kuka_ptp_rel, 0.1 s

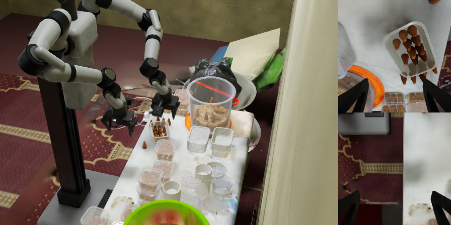R joints -70 77 -93 -135 4 47 -48, 267 -215 167, -4 -1 -100, 100 -1 -4, 89. L joints -61 14 -79 -98 -2 72 -58, 399 -18 135, 2 7 -100, -100 5 -1, 68. Camera 846 -1446 1274, -23 76 -60, 96 29 0

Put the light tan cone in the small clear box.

L: PTP_REL {A1 0.04, A2 0.07, A3 -0.04, A4 -0.09, A5 0.00, A6 0.05, A7 0.07}
L: GRIP(69.7)
